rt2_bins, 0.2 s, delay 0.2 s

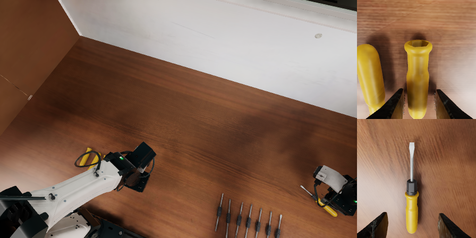R 372 -450 75, 0 1 -100, 92 -40 -1, 46. L 189 181 17, -2 1 -100, 0 -100 -1, 28. Camera 164 3 771, 38 15 -91, 36 -93 0

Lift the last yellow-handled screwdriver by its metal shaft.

0 127 128 110 128 129 126 128 130 128 151 127 125 129 175
